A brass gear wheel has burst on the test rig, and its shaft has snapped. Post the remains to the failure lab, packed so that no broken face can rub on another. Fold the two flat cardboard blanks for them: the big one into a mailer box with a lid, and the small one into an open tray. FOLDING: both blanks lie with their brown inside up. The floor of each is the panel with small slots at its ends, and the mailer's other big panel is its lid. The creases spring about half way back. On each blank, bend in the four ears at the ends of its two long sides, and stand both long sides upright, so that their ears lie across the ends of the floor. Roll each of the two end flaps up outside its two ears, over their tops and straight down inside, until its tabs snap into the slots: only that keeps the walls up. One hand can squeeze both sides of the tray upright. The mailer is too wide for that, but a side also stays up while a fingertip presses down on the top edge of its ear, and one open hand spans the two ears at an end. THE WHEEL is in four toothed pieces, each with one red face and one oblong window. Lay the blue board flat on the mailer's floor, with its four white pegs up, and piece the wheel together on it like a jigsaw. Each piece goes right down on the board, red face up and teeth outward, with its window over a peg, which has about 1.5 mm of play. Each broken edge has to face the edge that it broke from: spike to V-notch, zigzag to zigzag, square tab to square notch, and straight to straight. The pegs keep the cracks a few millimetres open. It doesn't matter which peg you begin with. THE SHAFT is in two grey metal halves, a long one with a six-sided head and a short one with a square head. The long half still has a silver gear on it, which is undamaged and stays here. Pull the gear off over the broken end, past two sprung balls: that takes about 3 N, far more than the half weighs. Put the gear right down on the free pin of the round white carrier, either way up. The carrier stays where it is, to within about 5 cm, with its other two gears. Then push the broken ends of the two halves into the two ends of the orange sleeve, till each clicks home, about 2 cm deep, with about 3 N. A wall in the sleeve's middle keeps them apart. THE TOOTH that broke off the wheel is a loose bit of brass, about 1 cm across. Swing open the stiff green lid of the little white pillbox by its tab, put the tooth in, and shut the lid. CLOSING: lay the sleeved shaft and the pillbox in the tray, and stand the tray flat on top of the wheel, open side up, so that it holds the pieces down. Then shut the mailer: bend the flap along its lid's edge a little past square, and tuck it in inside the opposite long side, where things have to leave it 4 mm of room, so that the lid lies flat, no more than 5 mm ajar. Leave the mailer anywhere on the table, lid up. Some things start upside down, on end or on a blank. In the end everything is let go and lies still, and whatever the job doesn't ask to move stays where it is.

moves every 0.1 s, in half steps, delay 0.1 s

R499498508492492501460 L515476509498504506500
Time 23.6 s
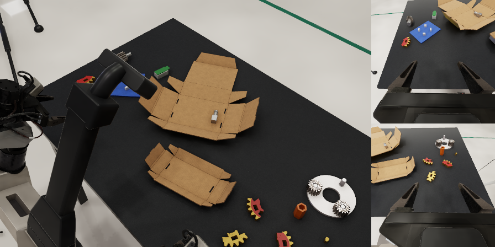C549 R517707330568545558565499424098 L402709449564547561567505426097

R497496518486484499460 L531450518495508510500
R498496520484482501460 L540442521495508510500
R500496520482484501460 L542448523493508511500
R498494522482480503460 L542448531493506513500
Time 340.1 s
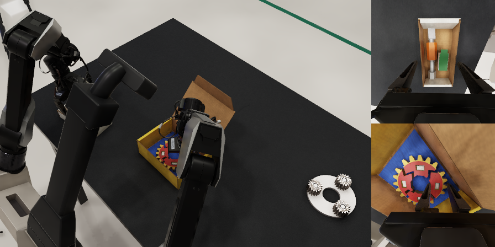C549 R503737423501596529600498503039 L412729464532591474439499421097

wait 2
R500500500500500500514 L498500496500496500500
R500500500500500500508 L498500494500492500500
R498474500500500500505 L500504494
R494450498 L502508496
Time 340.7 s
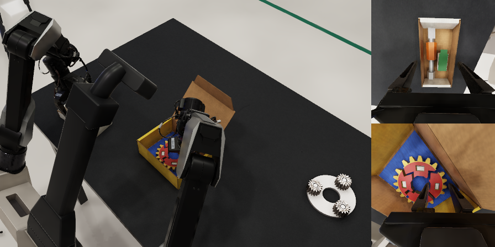C549 R503736423501596529600498503047 L412730463532591475442499419097

R490428501 L502510496
R490426503 L502510494
R492434503 L502508494
R496452500 L500506496
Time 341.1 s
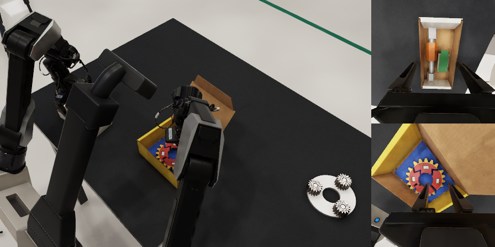C549 R501724423501596530600498503047 L412731463533591476442500418097

R497470490507512510500 L500510496
R498482480511524519500 L502512496
R500482472510524521500 L504518494
R504480476507520517500 L504520494
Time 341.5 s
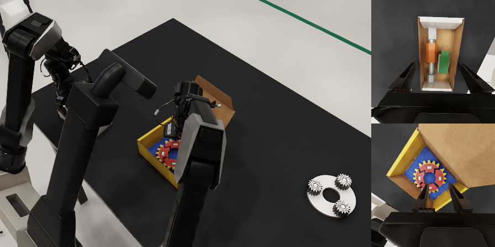C549 R500719421497594534600506493047 L413733463533591476442500418097

R503484482507516514500 L501520492
R501492486505510508500 L499512492
R503492488503508508500 L500512494
R505490490503512512500 L502514496
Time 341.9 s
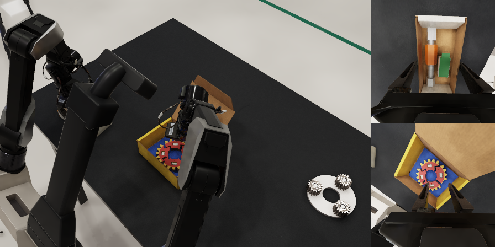C549 R501716419492592539598515484047 L413735462533591476442500419097

R507488489505514514500 L504516494
R505488488505512514500 L502516494
R505494490503508508500 L500510494
R504498494 L500506494
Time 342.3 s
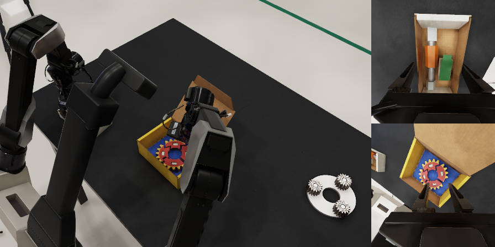C549 R502714417488590543594524476047 L414738462533591476442500419097

L500502496
hold
hold
hold
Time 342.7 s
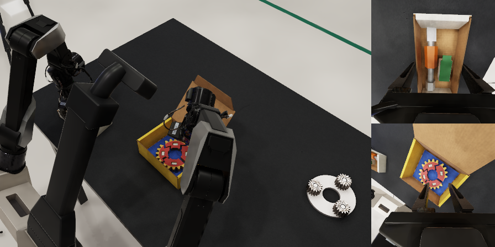C549 R502714417488589543594524476047 L414738462533591476442499419097

hold
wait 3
L500500500500502500468
L500500500500502500468
L500500502500500500477
